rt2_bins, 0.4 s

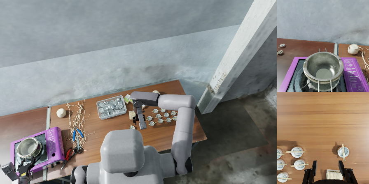R 376 -71 111, -14 -2 -99, -11 99 0, 50. L 172 661 178, 84 31 -45, 34 -94 0, 56. Camera -128 -39 1269, 56 -4 -83, -11 -99 -3

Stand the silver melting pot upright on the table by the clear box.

0 128 128 128 128 128 128 72 132 129 119 130 124 128 53
